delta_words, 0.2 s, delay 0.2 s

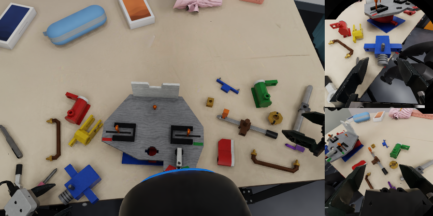R 315 577 260, -59 53 60, 78 19 60, 80. L -239 648 104, 63 50 60, 69 0 -73, 66. Camera 696, 0 89 46, 100 0 0

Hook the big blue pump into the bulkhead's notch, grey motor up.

L right 4 down 5 away 2 tipaway 0 close 1
